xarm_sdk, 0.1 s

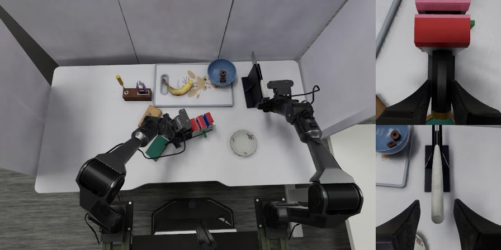R 407 -299 173, 54 3 -84, 8 -100 1, 43. L 316 57 72, 13 -32 -94, -93 -36 -1, 25. Camera 59 30 998, 30 -1 -95, -2 -100 0
right.set_servo_cartesian([407.3, -299.4, 172.7, 179.2, -32.4, 5.3])
right.set_gripper_position(367)
left.set_servo_cartesian([316.2, 57.2, 71.8, -179.5, -20.4, -69.2])
left.set_gripper_position(213)

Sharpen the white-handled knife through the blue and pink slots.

right.set_servo_cartesian([414.6, -300.5, 161.6, 179.5, -32.7, 4.6])
right.set_gripper_position(366)
left.set_servo_cartesian([314.1, 56.5, 70.9, -179.8, -20.2, -68.9])
left.set_gripper_position(0)
